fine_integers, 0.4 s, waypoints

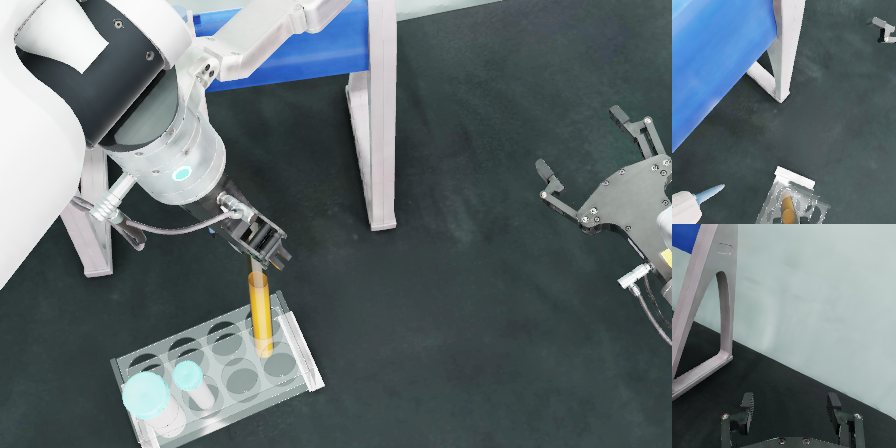R 586 -213 130, 94 33 -7, 33 -88 33, 70. L 534 82 169, -3 -23 -97, -75 -64 18, 18. Camera 275 66 775, 40 -8 -91, -19 -98 0
58584,-21303,12957,21747,7541,21367,6980,53426,8162,16944,26574,-12006,970,1752

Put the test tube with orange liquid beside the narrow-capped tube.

58584,-21303,12957,21747,7541,21367,6980,53442,8005,17454,26537,-11973,978,621
